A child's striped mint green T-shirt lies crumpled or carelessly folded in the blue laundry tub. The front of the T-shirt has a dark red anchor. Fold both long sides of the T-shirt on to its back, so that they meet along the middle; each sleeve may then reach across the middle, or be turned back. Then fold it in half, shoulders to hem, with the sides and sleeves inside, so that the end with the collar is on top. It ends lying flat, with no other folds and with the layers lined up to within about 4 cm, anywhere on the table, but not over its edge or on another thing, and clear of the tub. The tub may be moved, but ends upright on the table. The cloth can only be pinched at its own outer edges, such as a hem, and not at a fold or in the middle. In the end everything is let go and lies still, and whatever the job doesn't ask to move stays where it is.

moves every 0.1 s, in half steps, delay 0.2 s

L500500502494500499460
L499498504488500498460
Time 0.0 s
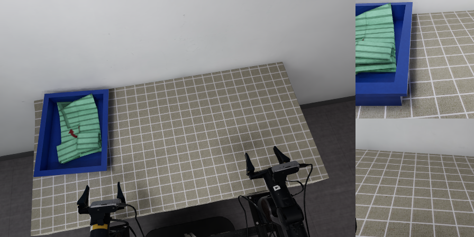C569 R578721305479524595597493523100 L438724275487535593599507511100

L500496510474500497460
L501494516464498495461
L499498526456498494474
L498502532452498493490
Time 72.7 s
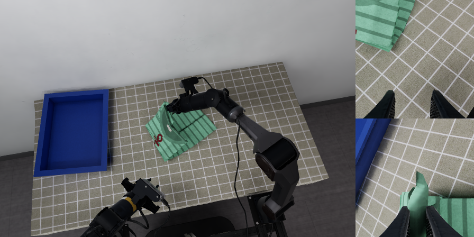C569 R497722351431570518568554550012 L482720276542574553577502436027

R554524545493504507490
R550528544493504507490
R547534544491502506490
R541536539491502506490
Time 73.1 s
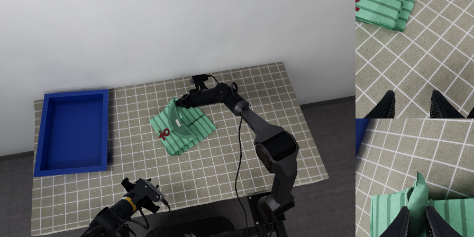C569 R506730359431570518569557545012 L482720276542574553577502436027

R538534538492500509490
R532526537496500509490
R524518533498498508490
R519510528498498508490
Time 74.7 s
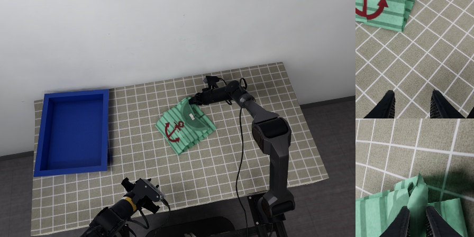C569 R518752370429569514569563535012 L482720276542574553577502436027

R499474506
R499474506
R499474506
R499478504
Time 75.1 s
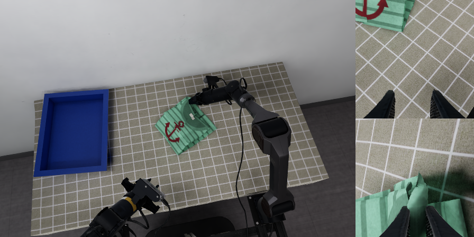C569 R518751370429569514569563536012 L482720276542574553577502436027

R499482504
R500486502
R500488502
R500492500
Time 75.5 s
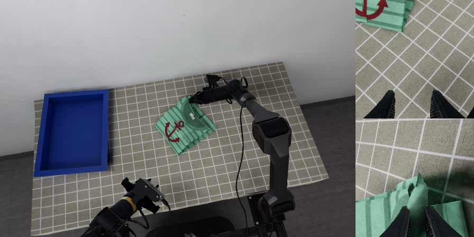C569 R518750370428568514568564536012 L482720276542574553577502436027

R500494500
hold
hold
hold
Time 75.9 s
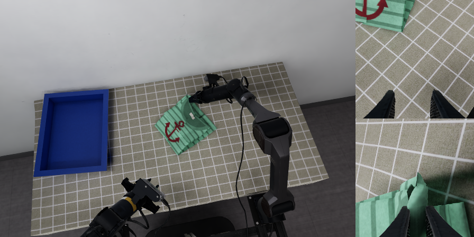C569 R518749371428568514567564537012 L482720276542574553577502436027

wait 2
R509502496
R518502493
R522502492
R518504493
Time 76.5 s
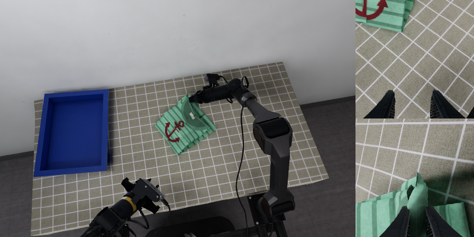C569 R519748371428567515567564537012 L482720276542574553577502436027

R514506490
R514506489
R516506489
R518506489496498497490
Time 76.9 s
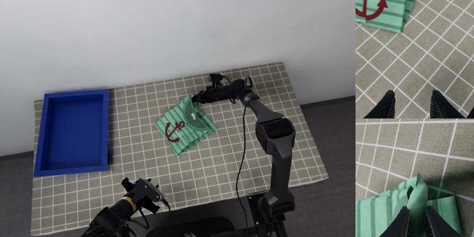C569 R522748370428567515567564537012 L482720276542574553577502436027

R514506490
R510506492
R506508491
R504508491
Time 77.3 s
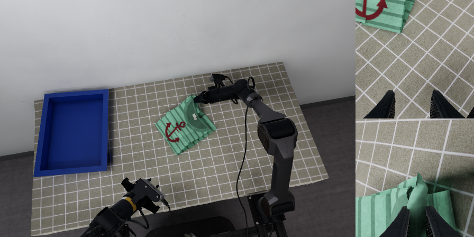C569 R523747370427567515567564537012 L482720276542574553577502436027

R504510491
R503510493
R503508494
R501506496
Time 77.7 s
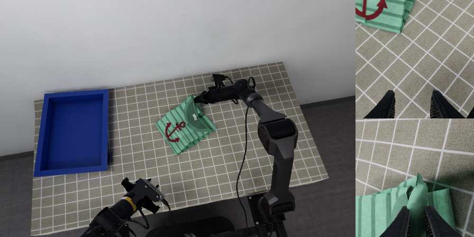C569 R524748369428568514567564537012 L482720276542574553577502436027

R500504498
hold
hold
hold
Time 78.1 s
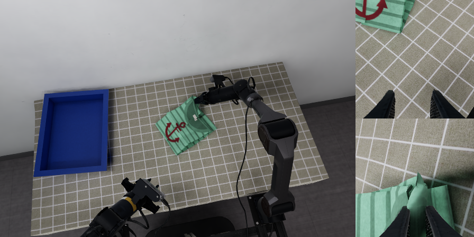C569 R524748369428568514567564537012 L482720276542574553577502436027

hold
R500502500500500500517
R500502500500500500517
R500500500500500500513
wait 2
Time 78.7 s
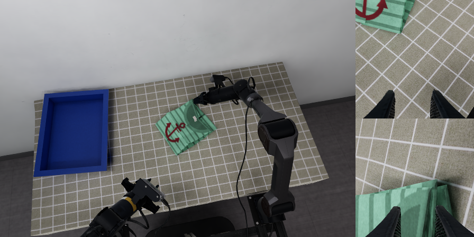C569 R524748369428568514568564537027 L482720276542574553577502436027

hold
R507496497
R511490496
R522470494
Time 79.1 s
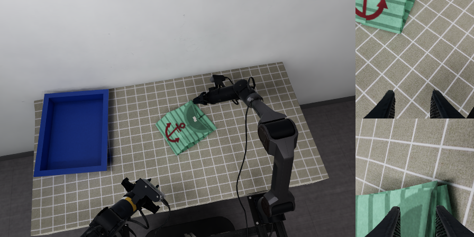C569 R524748369428568513568564537027 L482720276542574553577502436027

R528448491
R517442477499494494500
R499446463498488487500
R476470444496480479500
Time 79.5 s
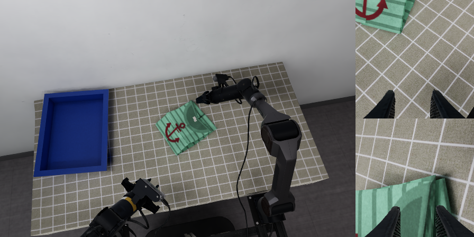C569 R528743367429569513568564537027 L482720276542574553577502436027

R458488433497476473500
R457496447500478480500
R458500445503478476500
R456502441503476472500
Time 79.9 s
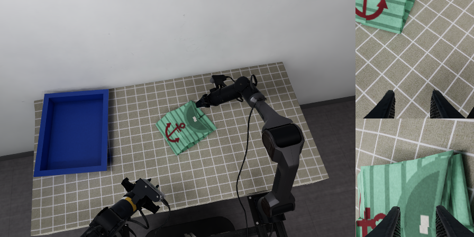C569 R524741358437578503571556543027 L482720276542574553577502436027

R468498457504484478500
R465496450505482474500
R462496444510478471500
R464492442513476466500
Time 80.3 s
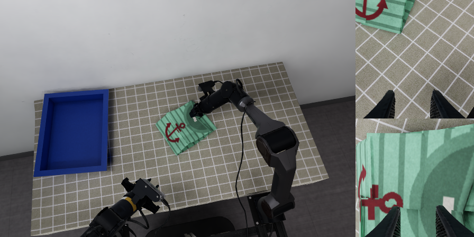C569 R519742349448585496572547551027 L482720276542574553577502436027

R463490440517476465500
R475488463515484476500
R477484469516486479500
R479482473518488479500
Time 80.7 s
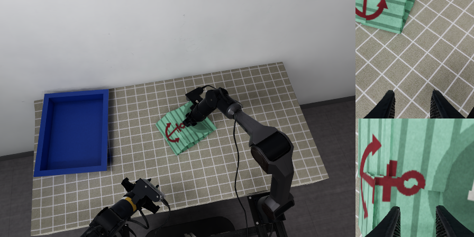C569 R514743338466594496572529563027 L482720276542574553577502436027

R480482476518488479500
R478480477520490483500
R481480484519490487500
R484480489516492489500
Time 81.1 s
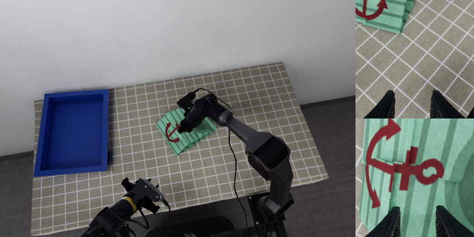C569 R512742333477597501570516569027 L482720276542574553577502436027

R483482491514494490500
R485482493514494492500
R483480493513496494500
R483478493515494495500
